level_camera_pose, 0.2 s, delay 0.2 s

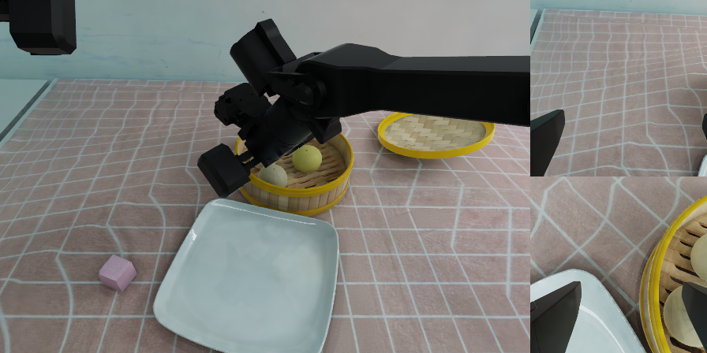R -23 369 404, -40 83 39, 70 0 71, 62. L -257 160 357, -1 66 75, 100 -1 3, 86. Camera 475, 2 70 72, 100 -3 0
R494592351460583539570500571062 L436540339499566575600499503086

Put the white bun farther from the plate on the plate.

R508594365465584543579501562062
